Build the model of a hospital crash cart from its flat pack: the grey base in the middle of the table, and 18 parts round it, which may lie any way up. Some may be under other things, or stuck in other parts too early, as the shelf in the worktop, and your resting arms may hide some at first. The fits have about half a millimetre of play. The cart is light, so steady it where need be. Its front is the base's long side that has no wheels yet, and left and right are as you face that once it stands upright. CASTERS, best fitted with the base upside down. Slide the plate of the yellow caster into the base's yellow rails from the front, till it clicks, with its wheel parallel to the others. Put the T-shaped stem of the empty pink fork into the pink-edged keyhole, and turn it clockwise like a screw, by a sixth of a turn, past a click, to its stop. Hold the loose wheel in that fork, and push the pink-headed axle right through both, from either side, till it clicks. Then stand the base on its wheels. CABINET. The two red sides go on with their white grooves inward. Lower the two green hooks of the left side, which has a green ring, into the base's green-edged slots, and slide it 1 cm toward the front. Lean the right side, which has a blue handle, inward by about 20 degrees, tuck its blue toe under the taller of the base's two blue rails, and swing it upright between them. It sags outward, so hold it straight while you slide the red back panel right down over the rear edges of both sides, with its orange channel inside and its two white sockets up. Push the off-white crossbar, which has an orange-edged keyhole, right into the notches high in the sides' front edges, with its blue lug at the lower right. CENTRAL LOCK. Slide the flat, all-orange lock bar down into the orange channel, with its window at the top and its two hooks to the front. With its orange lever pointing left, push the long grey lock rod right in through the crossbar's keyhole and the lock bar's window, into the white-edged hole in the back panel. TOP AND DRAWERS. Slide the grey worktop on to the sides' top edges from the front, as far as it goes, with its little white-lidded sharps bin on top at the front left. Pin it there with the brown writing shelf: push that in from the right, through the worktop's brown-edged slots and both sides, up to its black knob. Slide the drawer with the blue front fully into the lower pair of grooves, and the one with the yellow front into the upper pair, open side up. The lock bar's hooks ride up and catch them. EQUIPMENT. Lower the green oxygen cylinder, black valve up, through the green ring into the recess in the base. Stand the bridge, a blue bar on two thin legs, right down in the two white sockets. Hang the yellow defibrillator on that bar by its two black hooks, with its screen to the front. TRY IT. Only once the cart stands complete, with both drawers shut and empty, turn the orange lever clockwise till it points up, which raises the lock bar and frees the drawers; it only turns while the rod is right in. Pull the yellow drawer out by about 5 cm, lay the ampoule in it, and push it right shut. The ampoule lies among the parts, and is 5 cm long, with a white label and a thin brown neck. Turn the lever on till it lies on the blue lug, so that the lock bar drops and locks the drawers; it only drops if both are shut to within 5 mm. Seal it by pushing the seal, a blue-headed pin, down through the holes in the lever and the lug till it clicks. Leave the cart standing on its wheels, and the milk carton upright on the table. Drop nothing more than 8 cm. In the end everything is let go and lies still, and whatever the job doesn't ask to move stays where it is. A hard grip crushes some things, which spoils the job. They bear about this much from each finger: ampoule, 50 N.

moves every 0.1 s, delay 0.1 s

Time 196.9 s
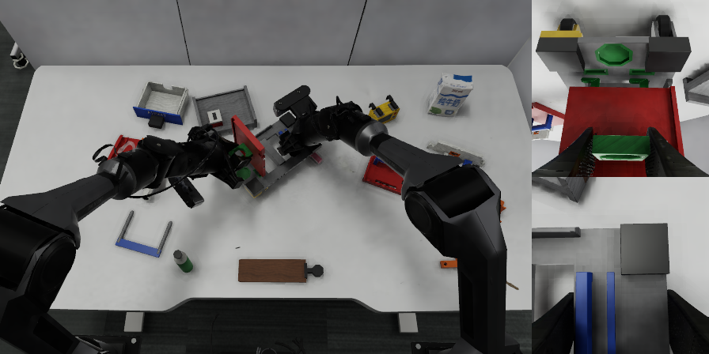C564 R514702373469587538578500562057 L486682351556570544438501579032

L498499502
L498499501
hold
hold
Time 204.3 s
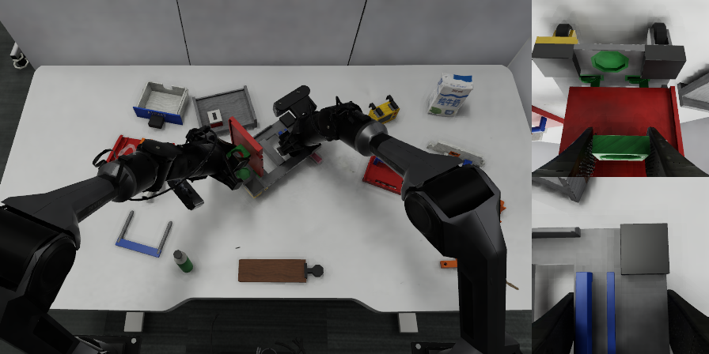C564 R514702373469587538578500562057 L485683351554570545436500577032

L505504501
L504504501
L503504501
L502504501
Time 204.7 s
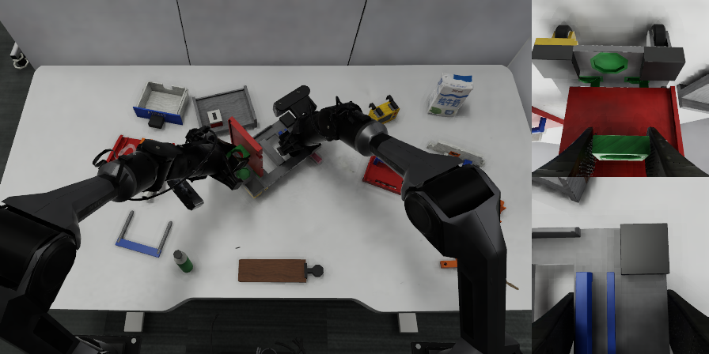C564 R514702373469587538578500562057 L485684351554571545436501577032

L502505501
L501505501
L501506500
L501506500
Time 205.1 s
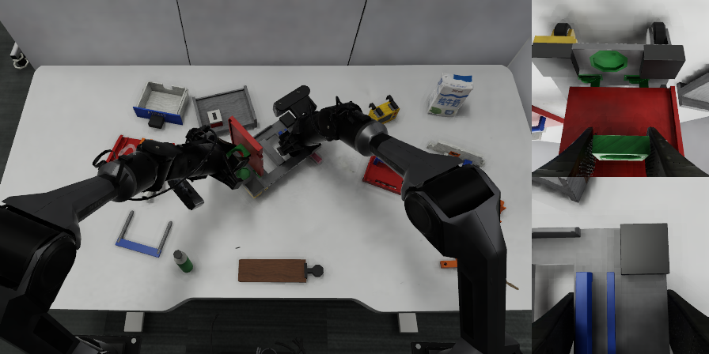C564 R514702373469587538578500562057 L485683351555570546436501576032

L501506500
L501506500
L501506500
L501505500
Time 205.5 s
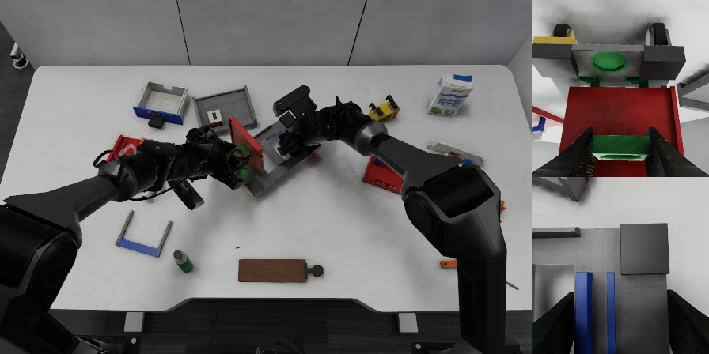C564 R514702373469587538578500562057 L485684351555570545436501577032

L501503500
L501503500
L500503500
hold
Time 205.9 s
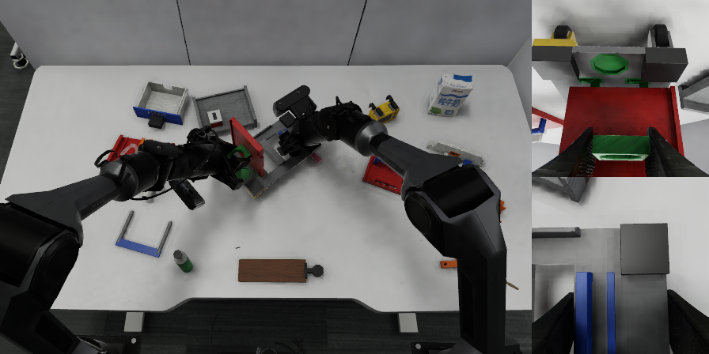C564 R514702373469587538578500562057 L485685351555571545436501577032

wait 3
L499500500
L498502500500500501490
L498504499
L499506499
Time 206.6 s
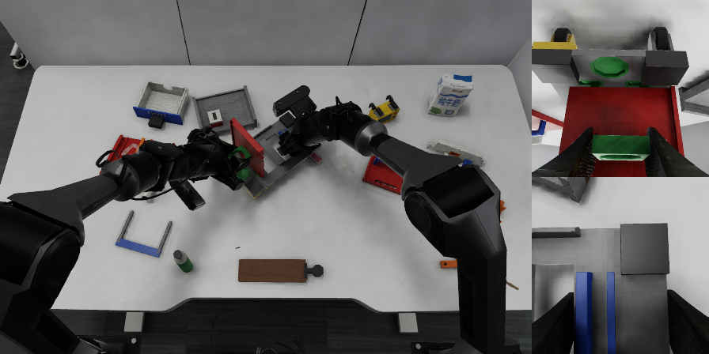C564 R514702373469587538578500562057 L485685351554571545436501577032

L498507499
L498508499
L499504499
L499501500
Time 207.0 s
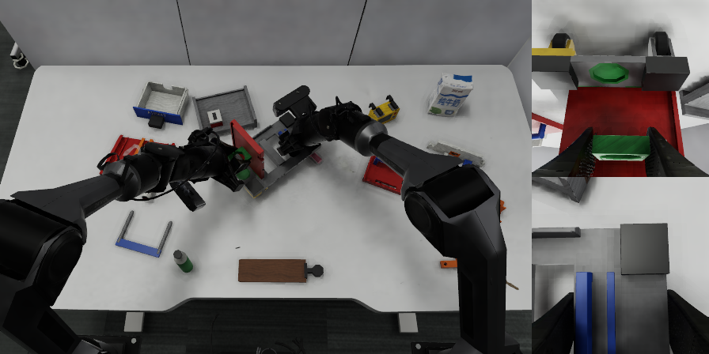C564 R514702373469587538578500562057 L485686351554571545436500577032

hold
hold
hold
hold
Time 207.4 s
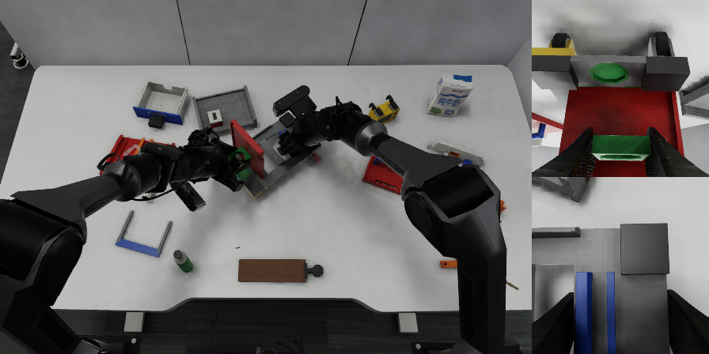C564 R514702373469587538578500562057 L485686351554571545436500577032

L500501499
L501500499499501499490
hold
L502499499498502498490
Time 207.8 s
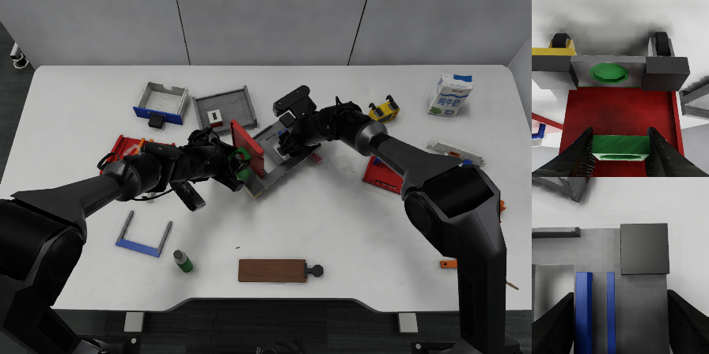C564 R514702373469587538578500562057 L485686351554571545436500577032

L504499497498503498490
L507500494498503498490
L508500493498502498490
L509500492498502498490
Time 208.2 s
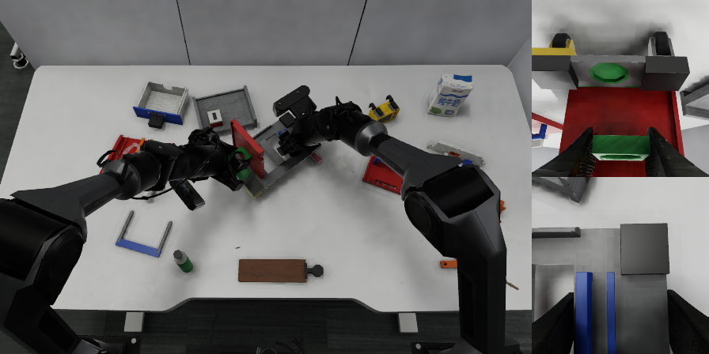C564 R514702373469587538578500562057 L485686351555571544437501578032

L510500490498502497490
L511500489498503497490
L512500487498503497490
L513500486498503497490
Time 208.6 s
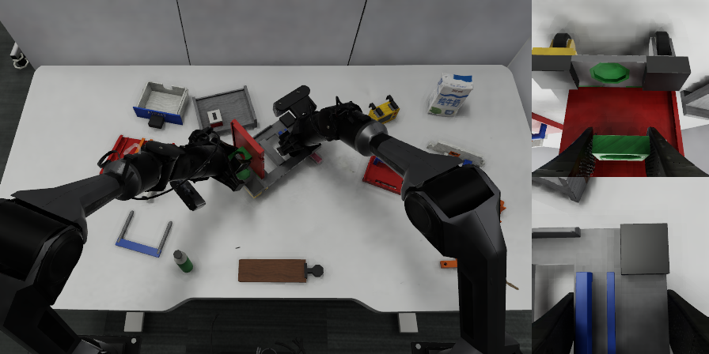C564 R514702373469587538578500562057 L486686351555571544437501577032

L514500485498503497490
L514500484497504497490
L514500484497504497490
L515500484497504497490
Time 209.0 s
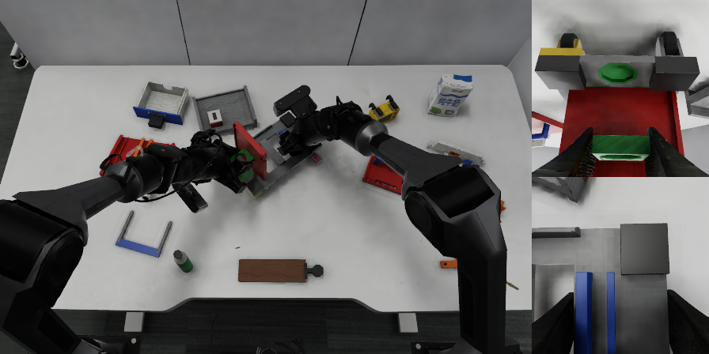C564 R514702373469587538578500562057 L487686350555571544437501577032

L511500487498503497490
L507500490498502498490
L505500492499501498490
L503500494
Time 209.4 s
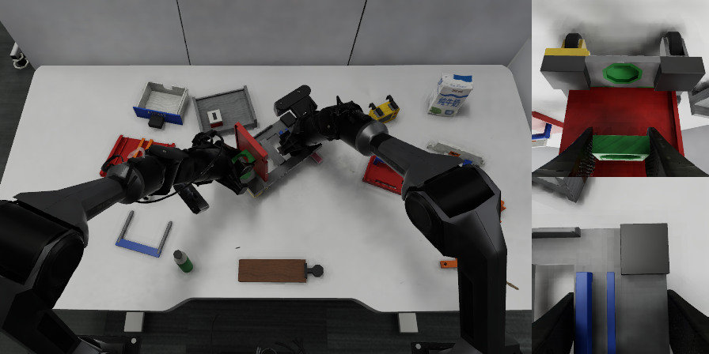C564 R514702373469587538578500562057 L487686350555571544437501578032

L501500495500500500490
L500499496
L500499496
L501499496
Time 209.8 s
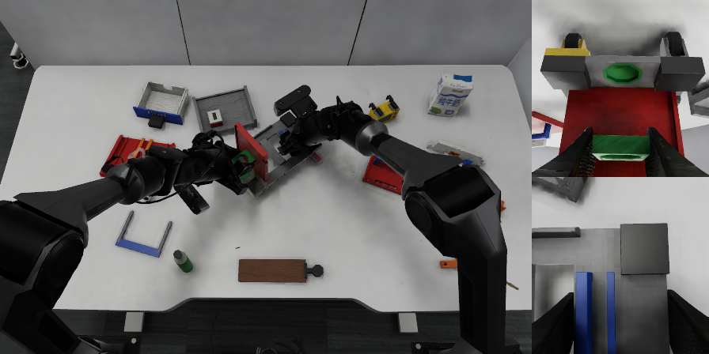C564 R514702373469587538578500562057 L487686350555571544437501577032

L501500496
L501500496
L501499496
L501499496
L501499497
L501500497
L501500498
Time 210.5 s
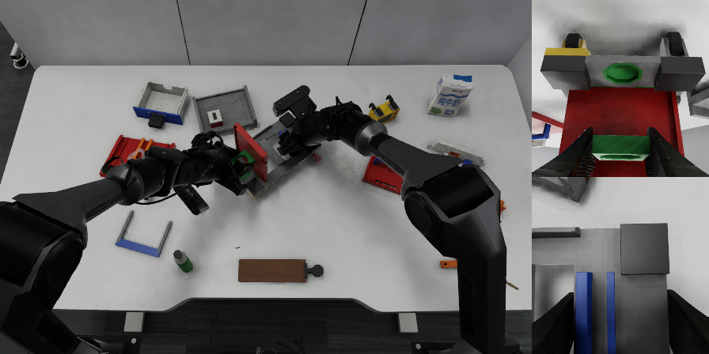C564 R514702373469587538578500563057 L487686349554571545436501577032

L502500498
L502499498
L502500498
L502500498
L501500498
L501500499
L501500499
L502500499
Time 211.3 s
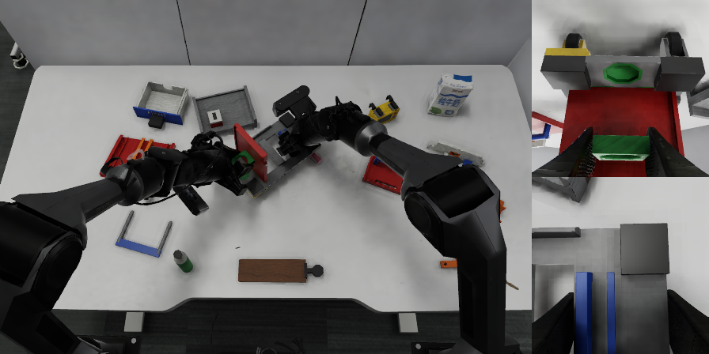C564 R514702372469587538578500563057 L487686349554571545436500577032

L502500499
L501500499
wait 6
R500500500500500500519 L501500499500500500514
R500500500500500500519 L501500499500500500511
R500500500500500500516 L501500499500500500509
L497498504
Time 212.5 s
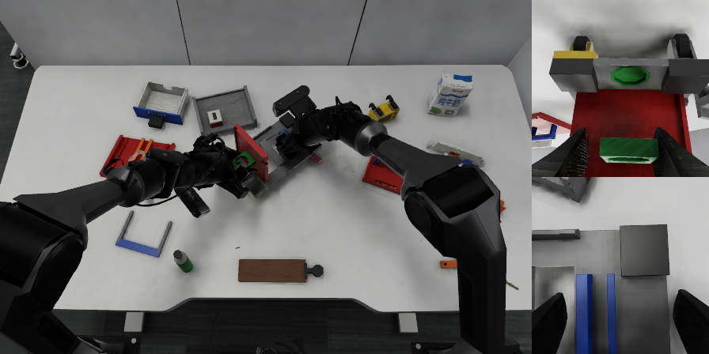C564 R514702372469587538578500563073 L488687348555571543437502578042

L496498505
L496498505
L496498505
R504490495 L494495503
R508480491 L492492501
R511471485 L490491498
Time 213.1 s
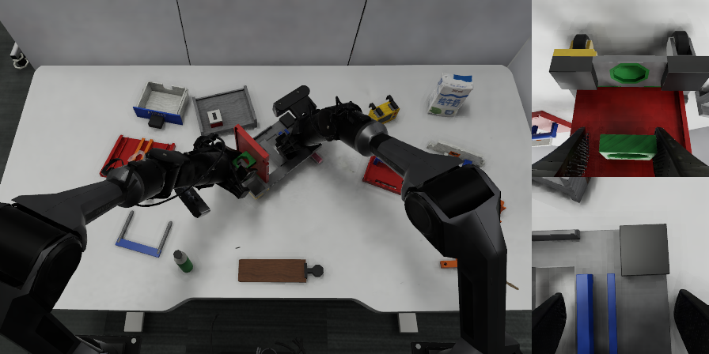C564 R514701372469587539578500563074 L488686348556571543438502578042

R514466481 L489492496
R524468483502501498478 L489493496500500501500
R534472488505502496478 L491493495500501501500
R530482494505502496488 L493495496
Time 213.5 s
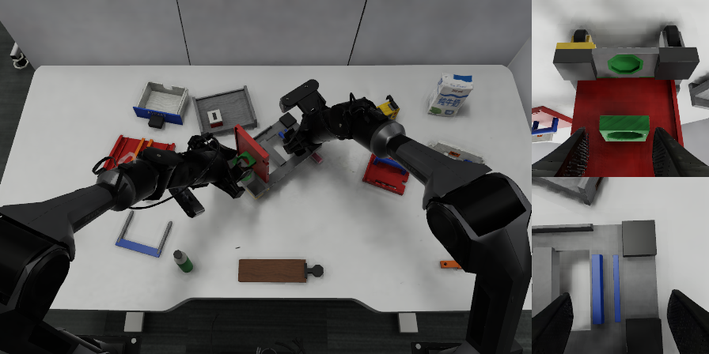C564 R517690368469586541578498563059 L486682347555571544438500578042

R533489506507502495477 L496497496500502501500
R537494514509502494477 L497498496501503501500
R542496518511503493488 L497498496501503501500
R545496520512502492500 L498498496502504502500
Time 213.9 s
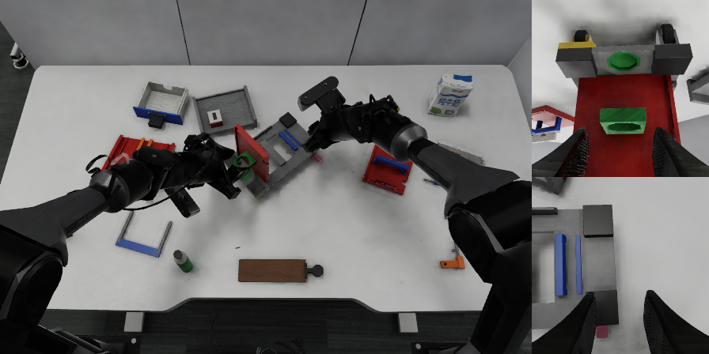C564 R528686369475584548579490560031 L485681346556571544439499579042

R545496521513501492500 L499497497502505502500
R544495521513501492500 L499498497502506503500
R545494519513500492500 L500497497503506503500
R545494517513499491500 L501496498504506502500
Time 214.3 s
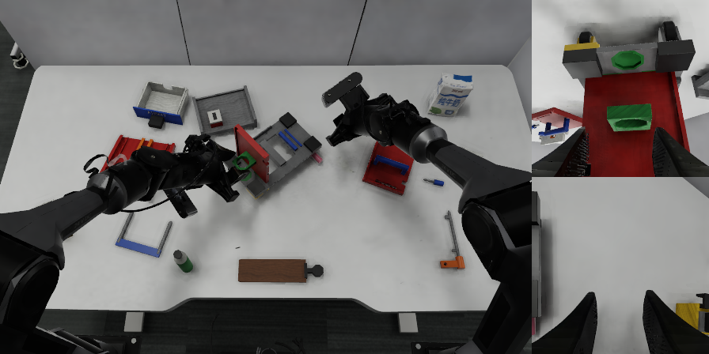C564 R542686376482579559579475556031 L485680344556571542443496582042

R544493516513498491500 L501495499504506502500
R545493514514497490500 L502496498504507503500
R545492512514496490500 L502495497505508503500
R542492509513495490500 L502495498505509503500
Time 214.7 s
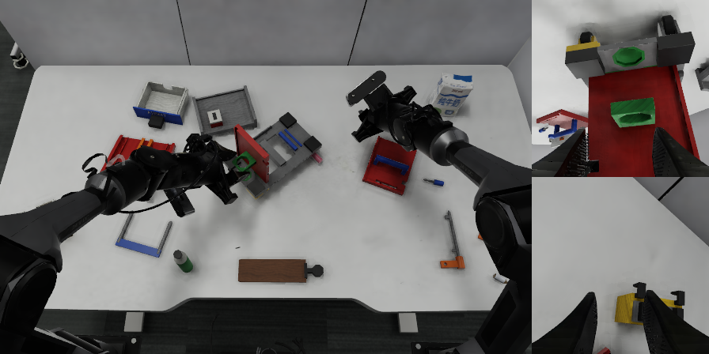C564 R554685381488572568576462554031 L485679343557571542448492585042

R543492505513492490500 L504493496507511504500
R543492501514490490500 L504492495508513505500
R533493499511491493500 L503492497508511504500
R529495492510488494500 L505491496508513505500
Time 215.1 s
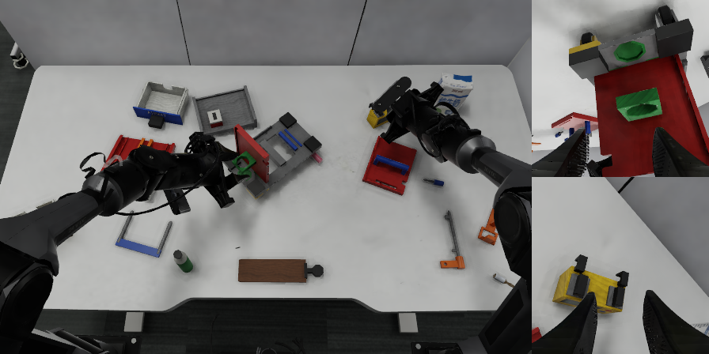C564 R569684384490563577566446552031 L486678342558571540457485589042

R529497485511485494500 L506491495509515505500
R525500473510481496500 L506490494510516506500
R520503465508479497500 L505491494510516506500
R509504459505478500500 L504491495509514505500
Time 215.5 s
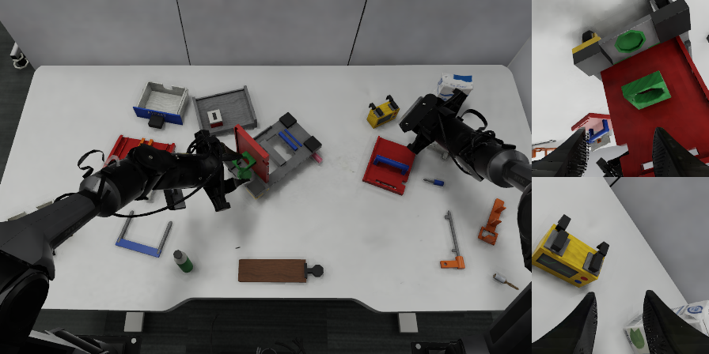C564 R580684379480554582553436555031 L487676340560571537473474593042

R502504455503478503500 L504491495509513505500
R498503463502483504500 L504492497507510504500
R494502462500485505500 L504493497507510504500
R492502459499485506500 L503493497507511504500
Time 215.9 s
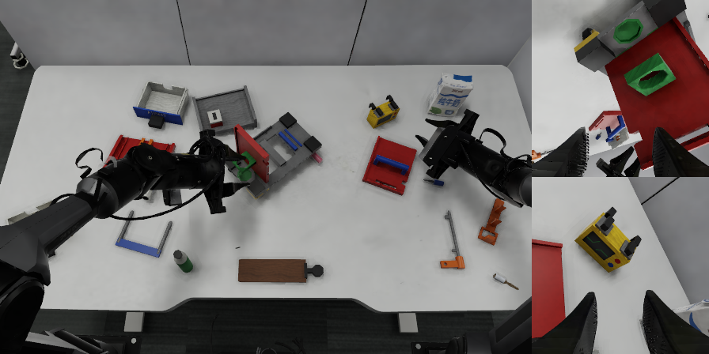C564 R582685367461550577541434563031 L488674338561571535486466593042

R493502460499487506500 L503493497507511504500
R491501457498487508500 L503493496508512504500
R490501455497486509500 L503492495509512505500
R490500459497487509500 L503493496508512505500
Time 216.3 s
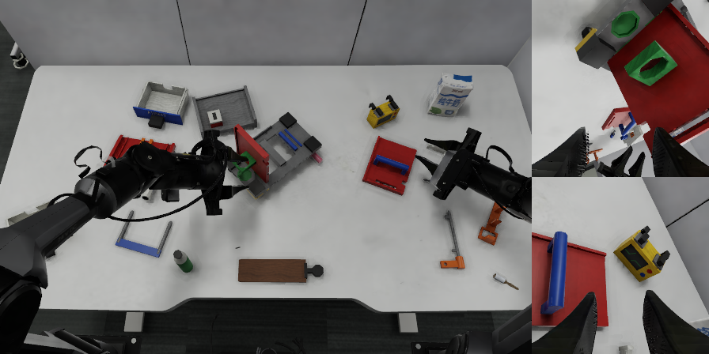C564 R579686355446547570536438569031 L488672336562571532498460592042

R494510471495489510500 L502492495510515506505
R499521481494490511500 L502492493512518507505
R492528499494494508500 L502491493513520508500
R485528513496497505500 L502491493513520509500
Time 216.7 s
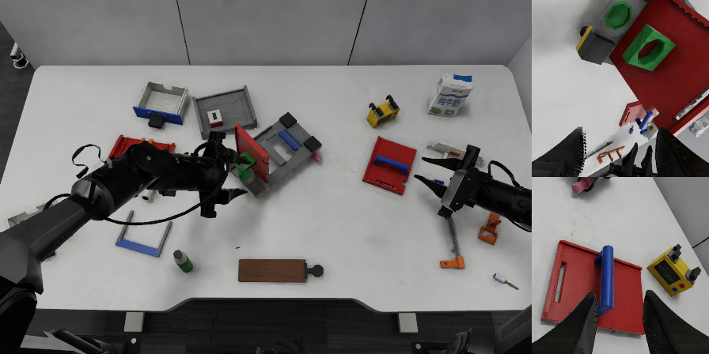C564 R577689346433543561533444576031 L488671334563572530515452586046

R486519515 L502493496510515506500
R491511510 L502493496510515506500
R498506504 L502493496511517507500
R501504502 L501493496513520509500
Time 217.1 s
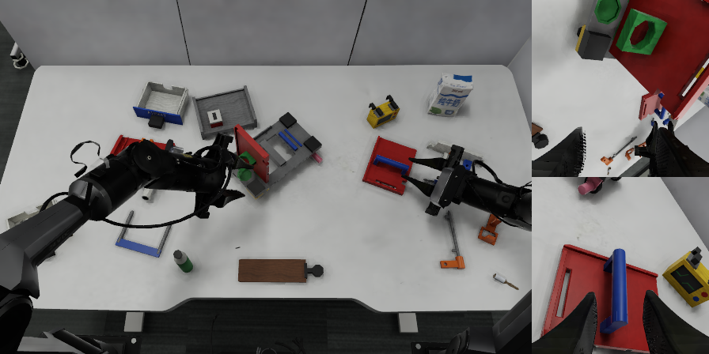C564 R573694349430542558533447578031 L489669332562573527531446578046

R501504501 L501493497514521510500
R501504501 L500494498514521510500
R501504501 L500494498514521509500
R501503501 L500495499514522509500
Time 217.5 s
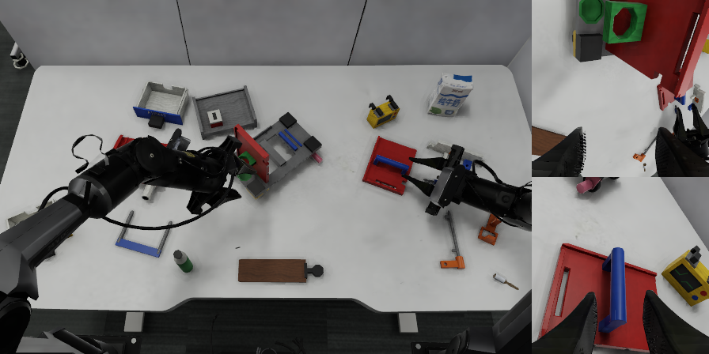C564 R573695350430542558534447578031 L489668330560577522554440559046

R501502500 L500495500514522510500
L500495502513522510500
L499497503513521510500
L499499504512521511500
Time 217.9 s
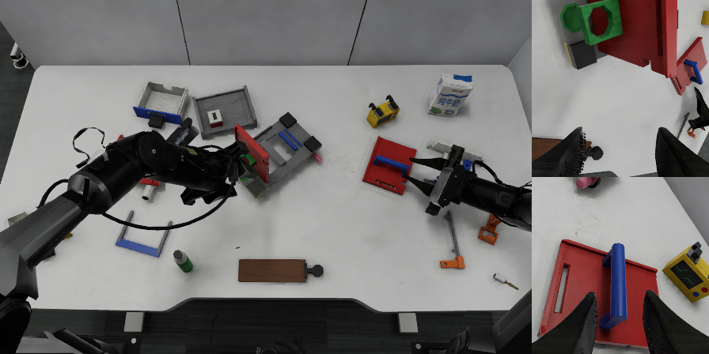C564 R574695350431543558534448578031 L489666330558579520571439536046

L499502505512521511500
L499503507511521512500
L498504508511522512500
L498504509511522512500
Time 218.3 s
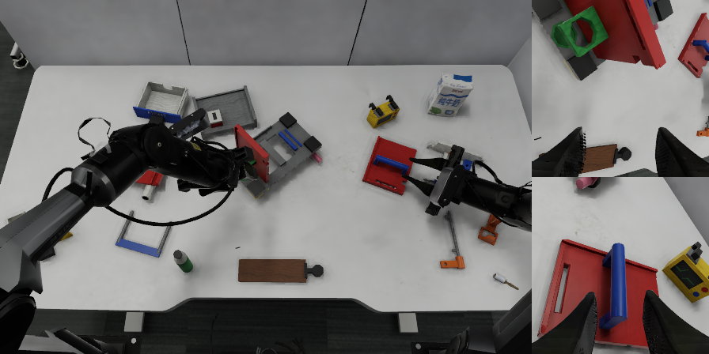C564 R574695350431543558534448578031 L488665330553583517583445511046

L498504509510522512500
L498505511510521512500
L498505512510521512500
L497506514510521512500
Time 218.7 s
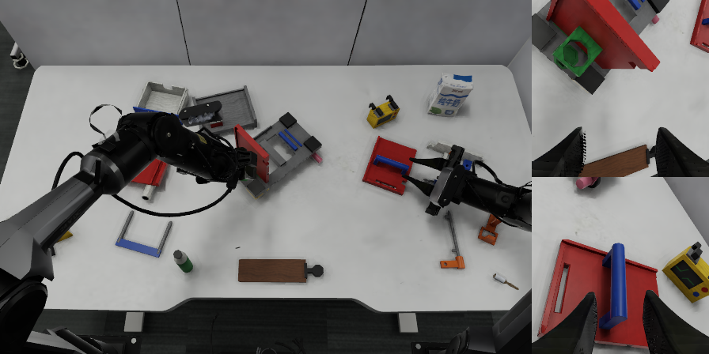C564 R574695350431543558534448578031 L487666333547587515588455485046

L497506515509522512500
L497506515509522512500
L496506515509522513500
L496506515509521513500
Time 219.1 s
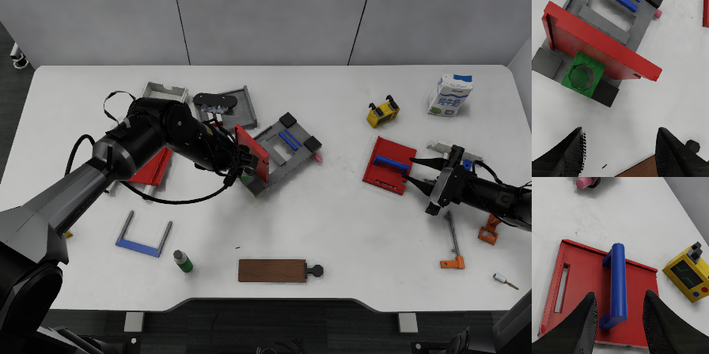C564 R574695350431543558534448578031 L486667337539591514586469460046

L495506516508521513500
L495506516507520513500
L495506516507520513500
L495507516507519512500
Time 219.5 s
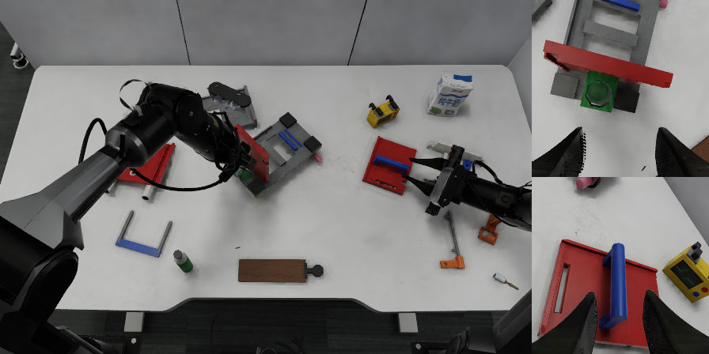C564 R574695350431543558534448578031 L485668341530594515578484439046

L495508516506519512500
L498512513504514509500
L500514510503509506500
L502515507502504503500
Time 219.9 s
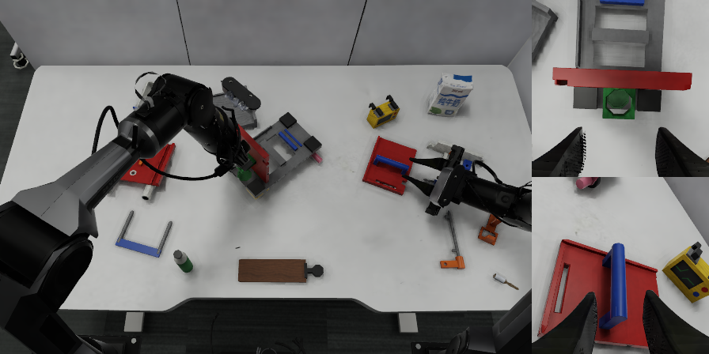C564 R574695350431543558534448578031 L484670345523596515567496426046

L503513507501503502500
L503513507
L502514507
L503513507502502501500
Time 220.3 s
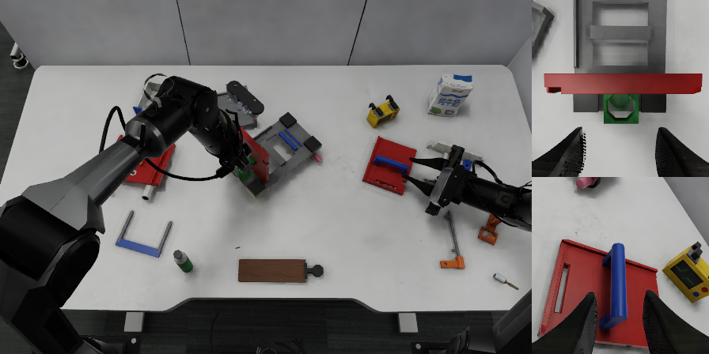C564 R574695350431543558534448578031 L484673346521597515564497424046

L503513507
L502511506
L501508504
L501506504
